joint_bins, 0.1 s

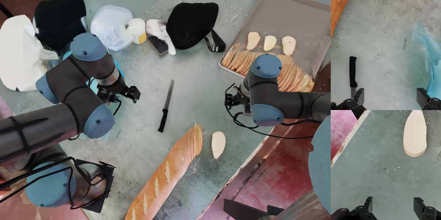R joints 98 -68 128 -149 -90 6, 432 -166 91, -1 0 -100, -4 100 0, 71. L joints 56 -102 140 -128 -90 -34, 340 290 212, 0 1 -100, 0 100 1, 87. Camera 84 -9 871, 34 18 -92, 22 -97 -11

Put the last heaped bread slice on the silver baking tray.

135 130 134 120 128 134 206 128 128 128 128 128 128 254
